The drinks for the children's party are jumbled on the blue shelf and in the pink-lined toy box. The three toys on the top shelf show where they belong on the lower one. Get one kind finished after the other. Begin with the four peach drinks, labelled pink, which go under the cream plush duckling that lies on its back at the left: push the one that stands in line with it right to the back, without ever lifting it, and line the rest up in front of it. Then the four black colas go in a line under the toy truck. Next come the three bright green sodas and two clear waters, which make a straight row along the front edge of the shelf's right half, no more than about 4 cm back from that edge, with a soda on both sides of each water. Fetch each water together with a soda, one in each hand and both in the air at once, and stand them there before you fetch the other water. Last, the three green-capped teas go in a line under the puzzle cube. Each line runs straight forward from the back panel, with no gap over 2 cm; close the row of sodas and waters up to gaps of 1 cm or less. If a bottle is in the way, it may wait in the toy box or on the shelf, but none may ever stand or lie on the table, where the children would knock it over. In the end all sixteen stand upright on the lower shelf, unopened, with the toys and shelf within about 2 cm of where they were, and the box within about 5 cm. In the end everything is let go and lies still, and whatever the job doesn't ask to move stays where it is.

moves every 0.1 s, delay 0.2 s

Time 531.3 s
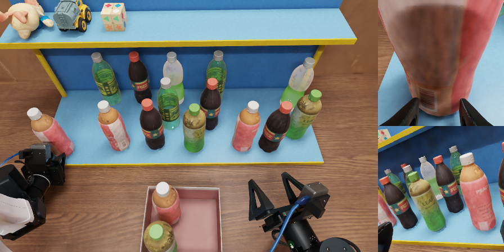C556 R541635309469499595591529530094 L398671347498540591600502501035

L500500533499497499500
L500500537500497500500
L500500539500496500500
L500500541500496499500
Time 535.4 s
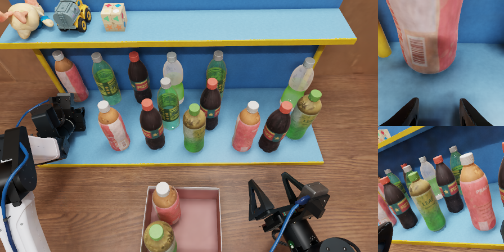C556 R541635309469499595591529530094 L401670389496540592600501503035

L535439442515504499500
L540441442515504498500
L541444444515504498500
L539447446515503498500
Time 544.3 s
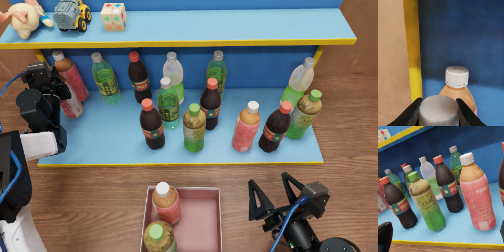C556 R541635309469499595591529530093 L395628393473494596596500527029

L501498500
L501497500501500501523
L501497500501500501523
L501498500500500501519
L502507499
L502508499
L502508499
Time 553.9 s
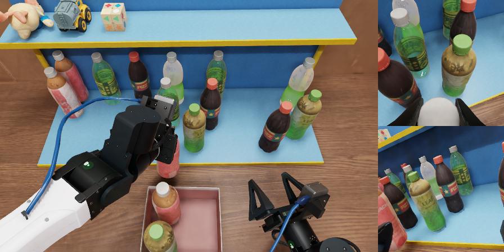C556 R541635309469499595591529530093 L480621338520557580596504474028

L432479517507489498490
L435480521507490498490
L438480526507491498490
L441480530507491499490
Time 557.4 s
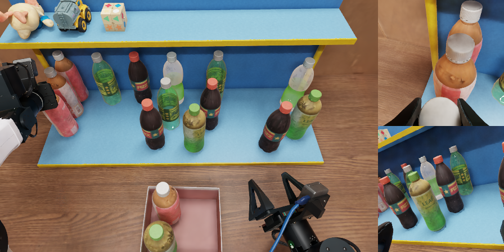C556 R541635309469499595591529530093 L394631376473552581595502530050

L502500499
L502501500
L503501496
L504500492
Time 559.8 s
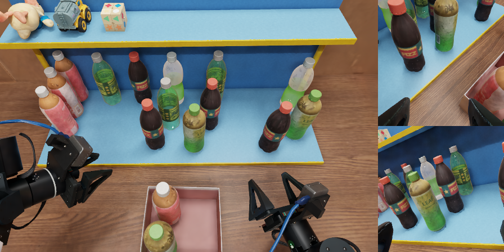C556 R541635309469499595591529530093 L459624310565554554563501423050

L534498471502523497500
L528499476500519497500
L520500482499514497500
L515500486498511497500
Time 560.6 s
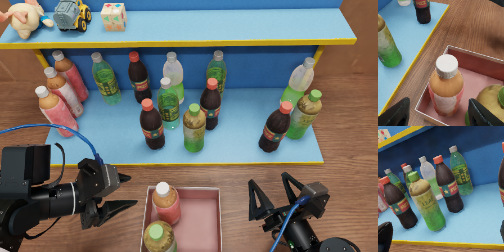C556 R541635309469499595591529530093 L473624297578553534537505407050

L506499496497504497500
L506500496497504497500
L505500497497503497500
L503499499498502498500
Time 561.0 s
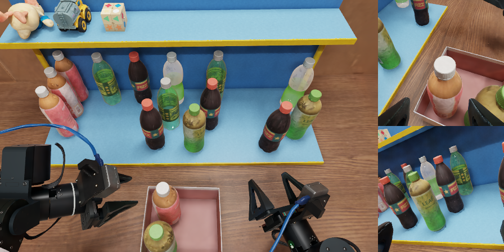C556 R541635309469499595591529530093 L474624297579552532535504407050

L502500499
hold
hold
hold
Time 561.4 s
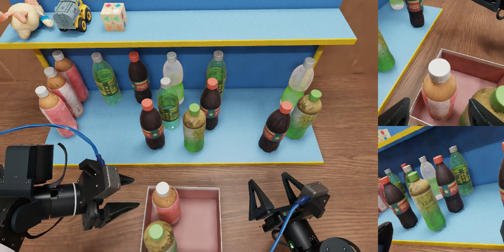C556 R541635309469499595591529530093 L475624296581551529534501406050

hold
hold
L504502502
L509505504
L519513508
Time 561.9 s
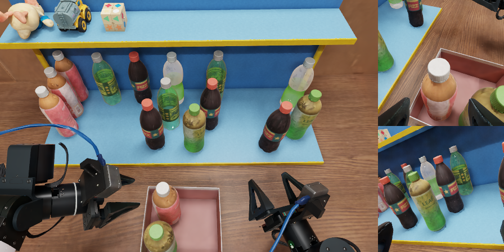C556 R541635309469499595591529530093 L475624296581551529533501405050

L527525510497497501500
L528531510493495502500
L525534511490492503500
L516529511490491503500
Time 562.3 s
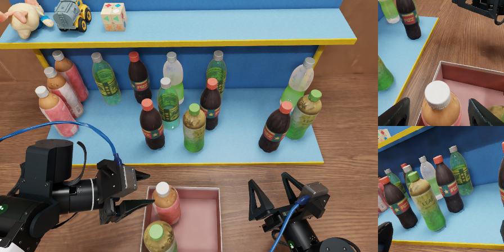C556 R541635309469499595591529530093 L485626298584547527526509404050

L509523509492491503500
L501516508494492503500
L498512506496493503500
L496510505497494502500
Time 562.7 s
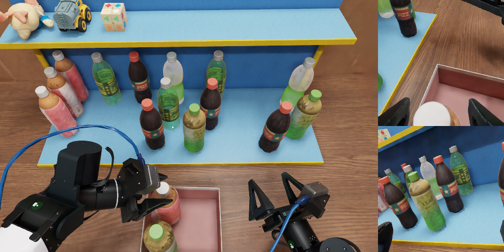C556 R541635309469499595591529530093 L491631300583549527529503404050

L497509504498495502500
L497508504499496502500
L497508504499496502500
L497507503499497502500
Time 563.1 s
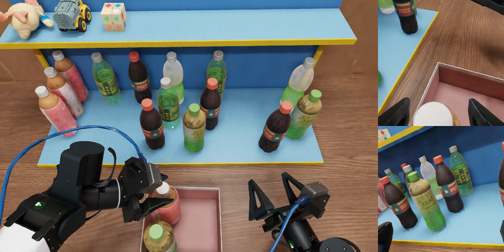C556 R541635309469499595591529530093 L491632301582550528531502405050

L498504502
L499502501
hold
hold
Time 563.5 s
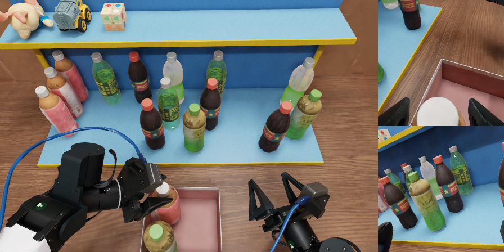C556 R541635309469499595591529530093 L490633302580552530534502406050

hold
hold
L500500500500500500460
L500500500500500500460
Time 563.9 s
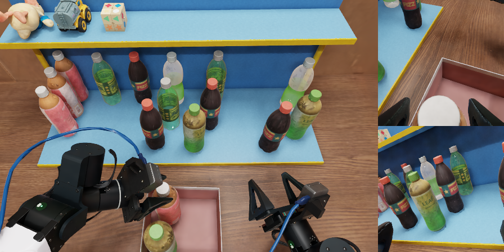C556 R541635309469499595591529530093 L490634302580552530534502406050

L500500500500500500471
L500500500500500500472
L500500500500500500472
L500500500500500500472
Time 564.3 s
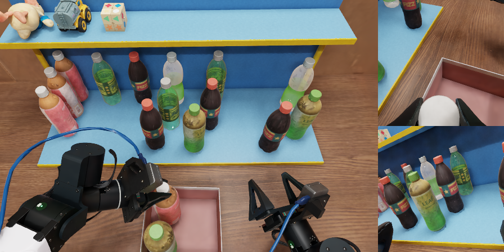C556 R541635309469499595591529530093 L490634302580552530534502406029

L500489500
L500479500
L500474500
L502469500502500498490
L503456500504499496490
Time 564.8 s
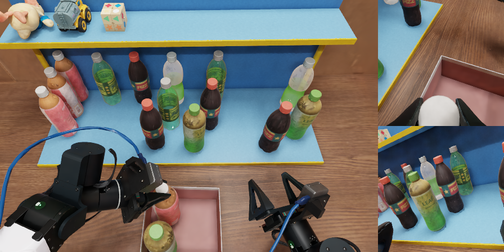C556 R541635309469499595591529530093 L490634301578555529535499406029

L504443499506498496490
L504430500508496494490
L504418503511496492490
L501416504511495491490
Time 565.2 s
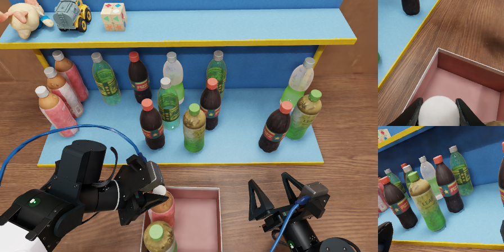C556 R541635309469499595591529530093 L489631300575560528538496408029

L499419504510494492490
L492422509509492493490
L487422514510490493490
L479429525510488493490
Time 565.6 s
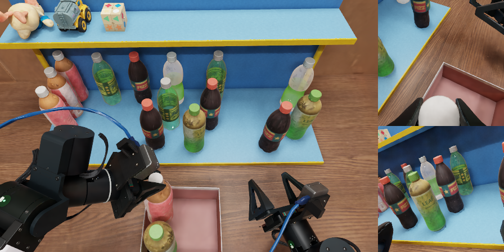C556 R541635309469499595591529530093 L488615301573559534545497411029

L471439535509486494490
L461455542508483496490
L455464544509483496490
L452474542510482497490
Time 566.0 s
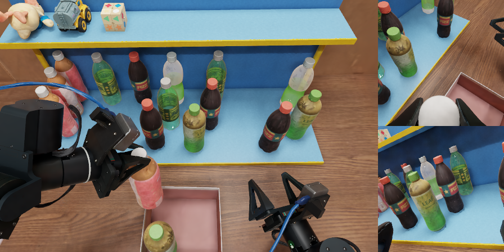C556 R541635309469499595591529530093 L477604313566558548561497420029

L453480541511483497490
L455488538511483498490
L454502536508482498490
L452514532505480498490
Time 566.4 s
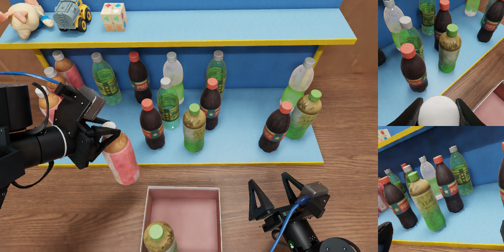C556 R541635309469499595591529530093 L459604328552555565578500437029

L450515532504478498490
L446508530504477499490
L443502530505476499490
L438497528505476500490
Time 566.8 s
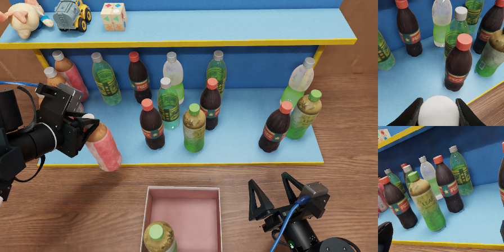C556 R541635309469499595591529530093 L442616339535556575590500457029

L435495525505476500490
L433493523505476500490
L433491522506477501490
L439490521506480501490
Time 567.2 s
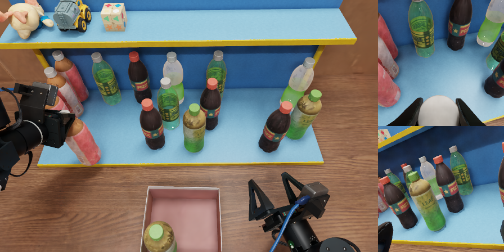C556 R541635309469499595591529530093 L421622348514557581599500483029

L444488521507483502490
L455484520508487502490
L463480520510490503490
L475481517510494503490
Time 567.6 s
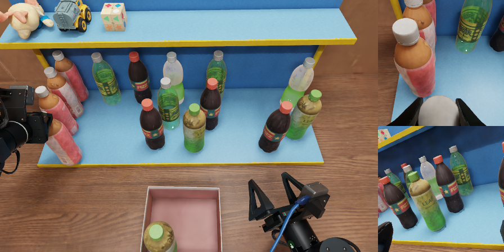C556 R541635309469499595591529530093 L403631353498560580600500503029

L480491513508495503490
L485495508506497503490
L488499504505497502490
L490498501503498502490
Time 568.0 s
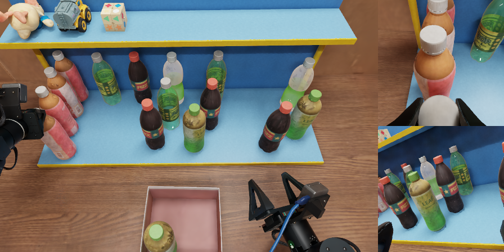C556 R541635309469499595591529530093 L398631357494554584600501506029

L491498500
L491498500
L491498500
L491498500
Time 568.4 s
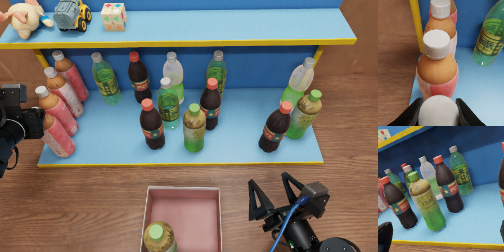C556 R541635309469499595591529530093 L398631357494552585600501507029

L492498500
L494498500
L496498500
L497498500
L497498500
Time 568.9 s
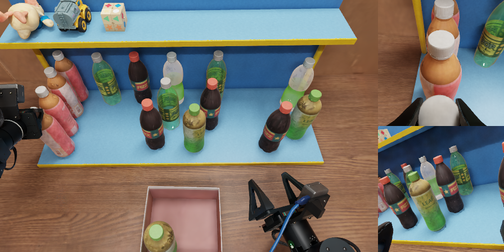C556 R541635309469499595591529530093 L397631357493552585600501507029

L498498500
L499498500
L499498501
L499498501
hold
L499498501
L499498501
L499498501
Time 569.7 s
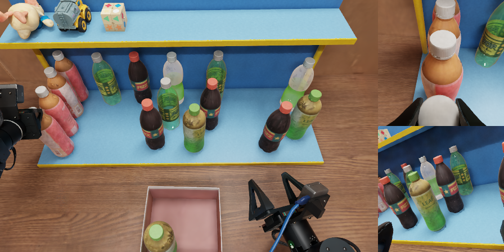C556 R541635309469499595591529530093 L396631357493552585600501507029

L499498501
L499498500
R502499504500500497494 L499498500500499500523
R505497508500500494494 L499498500500499500523
R510496518498500491492 L500497496500499500519
R511491524497499490494 L504496493
R515484526496499489492 L506490484501502498500
R518480526497500488494 L507485474501502497500
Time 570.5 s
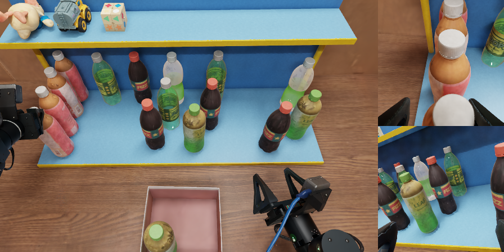C556 R545635314472503596593524526083 L394631357489552585599504510051

R526474518498504487492 L515480475503503497500
R532472511498507487494 L525481481505505497500
R540468500498512486492 L536488495507507496500
R544467494496515486494 L542494505509507495500
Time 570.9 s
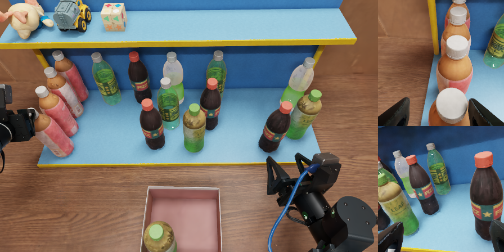C556 R554631321480514597597517518072 L394622351486548586599507513051

R542467491497514486492 L551500521512507494500
R539466491498513486494 L553506529513506493500
R533472492498510487492 L551518537513506492500
R528478494497508487494 L547535541511505491500
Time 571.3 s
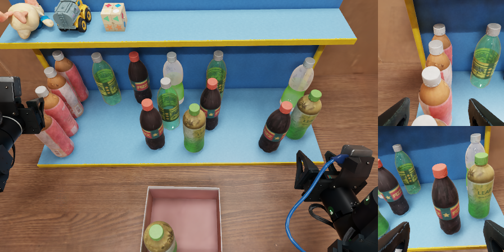C556 R569624318499524597600507499062 L406613358491528595599509506051

R520484497497506491492 L542545543509506491500
R514488498498504493494 L538545542508507491500
R509490499499503496500 L532541538507507492500
R506493500500502497500 L529532537508508493500
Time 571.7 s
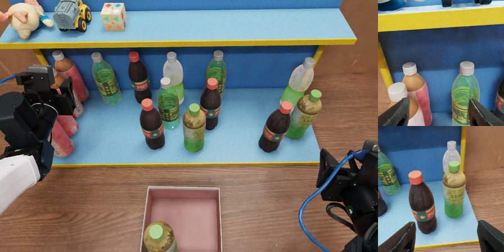C556 R576620316507527596600499493051 L418618374497507600600507502051

R505493501 L525517532509508494500
R504494501 L522512527507508494500
R504494501 L520510518504508495500
R504493501 L519508512502508495500
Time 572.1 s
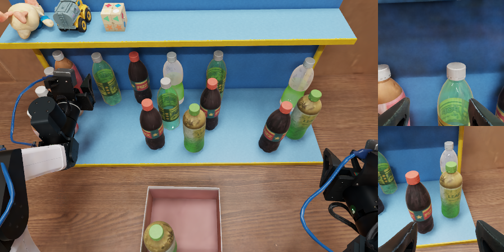C556 R576620316508527596600498492051 L422625385501495600600505500051

R503494500 L518506505501507496500
R502496500 L517505502500507496500
R501499500 L516505501499506496500
L516505501498506496500
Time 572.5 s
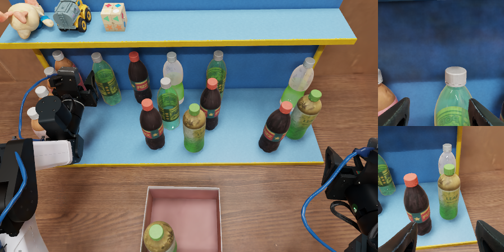C556 R577618317509526596600496491051 L423626388501492600600504499051

L516506500498506497500
L516506500498506497500
L513506500498505497500
L509506500498504498500
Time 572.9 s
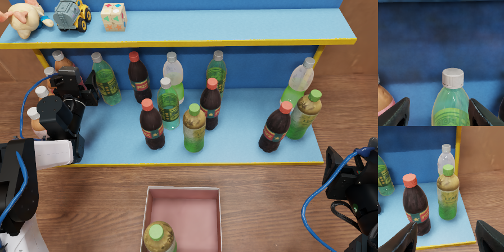C556 R577618317510526596600496491051 L424626388503491600600502498051

L505505500499503499500
L503503499
L501502499
hold
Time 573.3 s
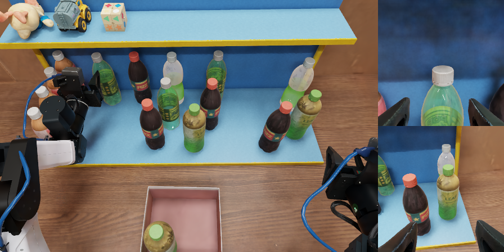C556 R577618317510526596600496491051 L426627388506492600600500494051

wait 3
L500501505
L501501511
L503501525
L505501537
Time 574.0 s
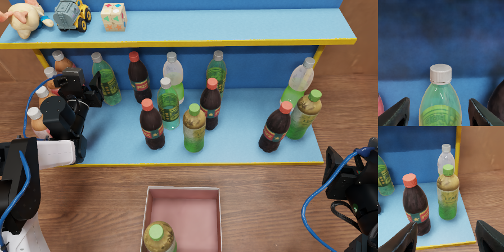C556 R577618317510526596600496491051 L427628390507493600600500493051

L506498540
L504497539
L502494529
L499494521
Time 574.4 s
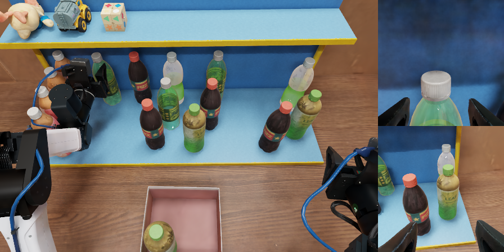C556 R577618317510526596600496491051 L429629402509494599600500491051

L497495511
L497497506
L497499504
L497499504
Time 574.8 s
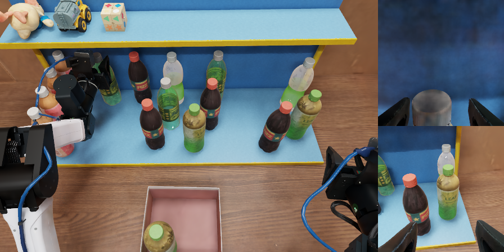C556 R577618317510526596600496491051 L430628406509493599600500491051

L497499504
L497499503
L497500502
L498500502
hold
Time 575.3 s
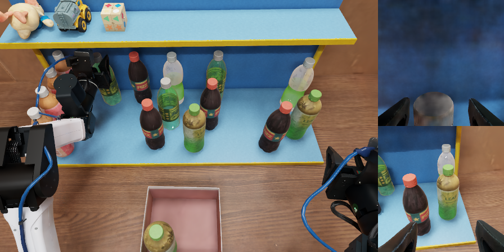C556 R577618317510526596600496491051 L429627407508492599600500492051

hold
hold
hold
L500500500500500500460
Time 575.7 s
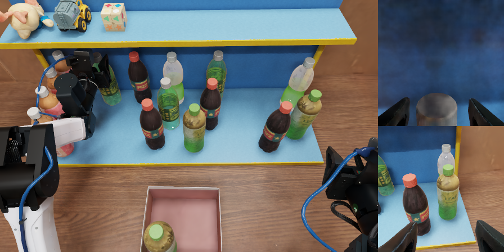C556 R577618317510526596600496491051 L429627407507492599600500493051

L500499500500500500460
L500500500500500500470
L501500499500501500472
L501500499500501500472
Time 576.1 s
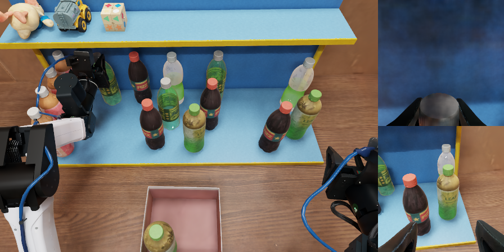C556 R577618317510526596600496491051 L429627407506493600600500494029

L501500499500501500472
L500491500
L500482500
L501482494
L502483487
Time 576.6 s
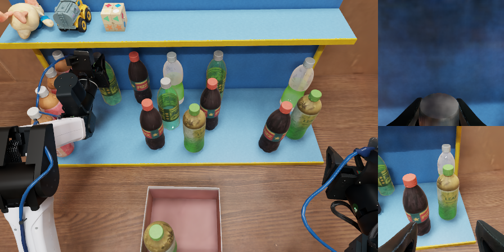C556 R577618317510526596600496491051 L429627408506494600600500494029

L503484477
L504486470502502500490
L507483463502503500490
L509481460502504500490
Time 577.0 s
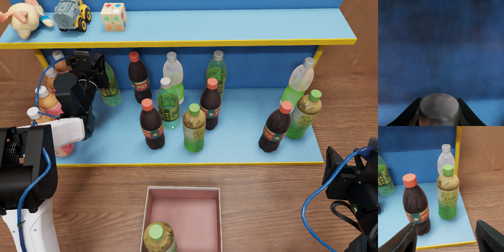C556 R577618317510526596600496491051 L429627404506495600600500494029

L513469455502505500490
L516458452503507500490
L521453444504509500490
L525449438507512500490
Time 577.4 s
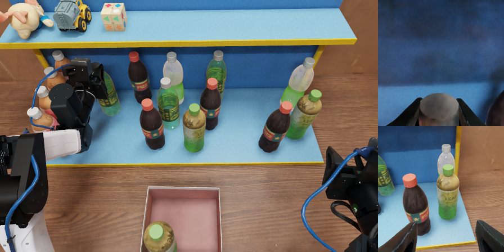C556 R577618317510526596600496491051 L431627391509500600600500491029

L530448429510514499490
L534446424512516499490
L537447422513517499490
L539448422513518498490
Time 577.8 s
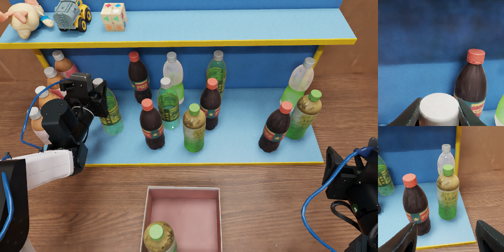C556 R577618317510526596600496491051 L439626373518505598598499482029

L542452425512517498490
L546457427511517497490
L554462437510516497490
L559466446509515497490
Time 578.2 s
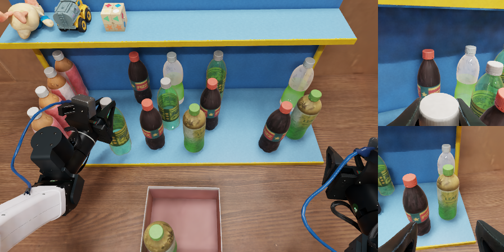C556 R577618317510526596600496491051 L453619350534501594594499466029

L564467460509513497490
L564468471508510496490
L563467481508507496490
L563463489508505496490
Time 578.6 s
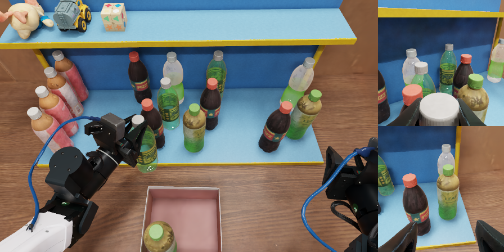C556 R577618317510526596600496491051 L478617336554501584584499446029

L563457499509504495490
L563451504510503494490
L561452514510502493490
L559454521510501493490
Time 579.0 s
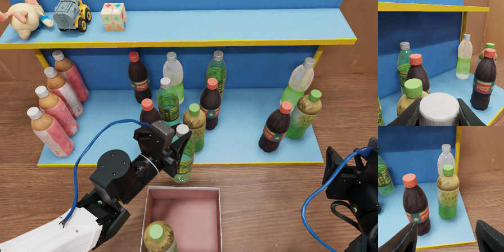C556 R577618317510526596600496491051 L504617332564504577577500436029

L553461535509499493490
L549464543509498492490
L543468554508497492490
L539470560508496492490
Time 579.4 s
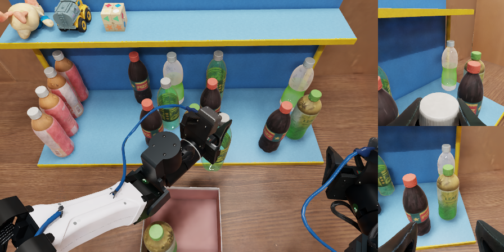C556 R577618317510526596600496491051 L526617343567503574574501433029

L536470563508496492490
L535469563509496492490
L531467560509496492490
L528466556510496491490
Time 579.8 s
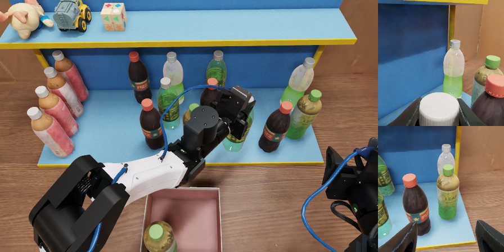C556 R577618317510526596600496491051 L543624363566505575575501434029

L522465545510496491490
L519465535510497491490
L510477522508498493490
L503488514507498494490
